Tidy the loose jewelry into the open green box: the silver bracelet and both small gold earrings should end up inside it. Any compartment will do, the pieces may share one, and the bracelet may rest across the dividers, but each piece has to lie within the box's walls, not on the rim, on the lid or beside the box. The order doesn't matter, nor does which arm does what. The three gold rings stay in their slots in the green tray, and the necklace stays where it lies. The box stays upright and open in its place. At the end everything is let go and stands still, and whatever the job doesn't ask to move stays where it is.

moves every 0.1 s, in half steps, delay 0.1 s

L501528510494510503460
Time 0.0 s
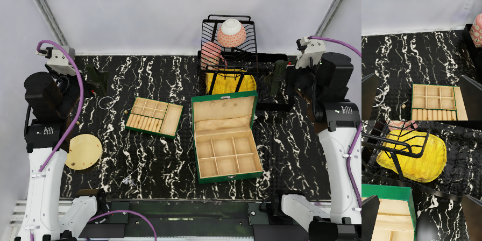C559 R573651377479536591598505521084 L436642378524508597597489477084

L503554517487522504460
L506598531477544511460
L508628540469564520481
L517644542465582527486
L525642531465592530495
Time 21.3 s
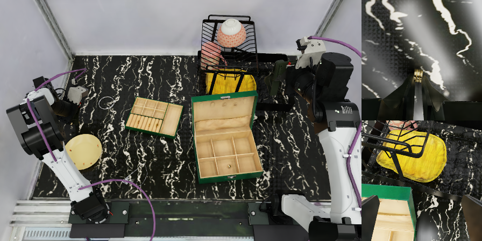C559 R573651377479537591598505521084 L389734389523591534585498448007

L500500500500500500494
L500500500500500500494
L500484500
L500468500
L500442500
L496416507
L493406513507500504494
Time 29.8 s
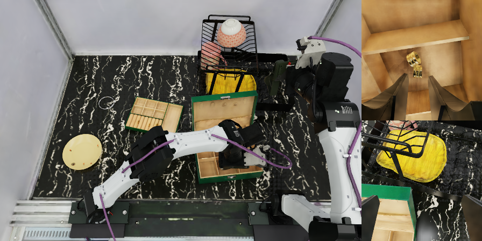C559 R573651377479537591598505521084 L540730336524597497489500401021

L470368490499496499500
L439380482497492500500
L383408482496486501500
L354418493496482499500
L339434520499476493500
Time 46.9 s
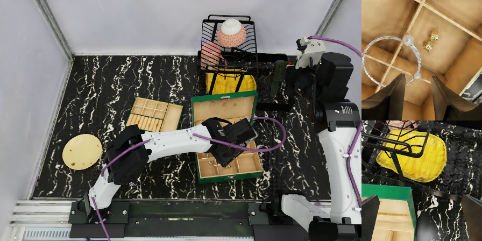C559 R573651377479537591598505521084 L538714338534591523555500417027

L480404472
L477424477
L476450487497496503500
L479462493
L484470496
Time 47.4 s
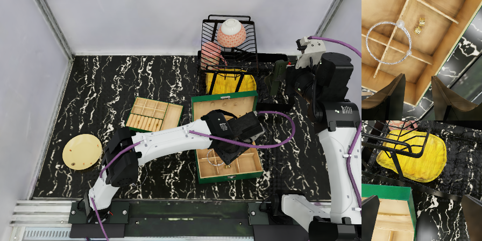C559 R573651377479537591598505521084 L537704334533592521554500416027

L489470497
L493468499
L494468500501496496500
L496470501501496496500
L499476501
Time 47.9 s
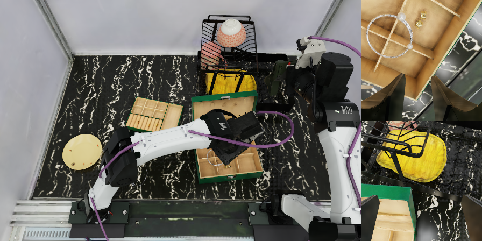C559 R573651377479537591598505521084 L536702334533592521555500416027

L499488501
hold
L499506501
L500508503
L500506503
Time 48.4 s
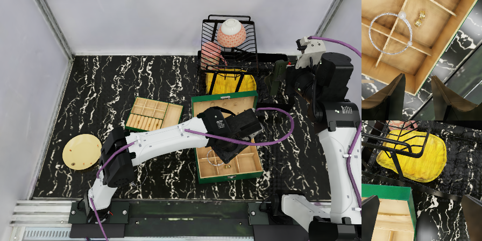C559 R573651377479537591598505521084 L535700334534592522555499417027

L500506503
L501506501
L501506501
L501506501
L501506501
L503506500
L501506499
L501506499
L501506501
L501506501
L501506501
L501506501
L501504499
L503504500
L501502499
L501502501
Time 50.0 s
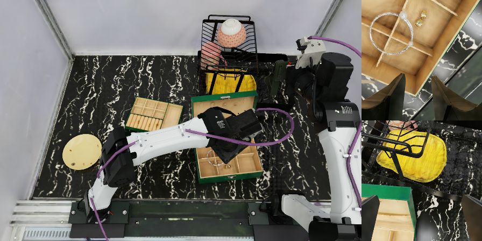C559 R573651377479537591598505521084 L535701334533592522556500417027

done
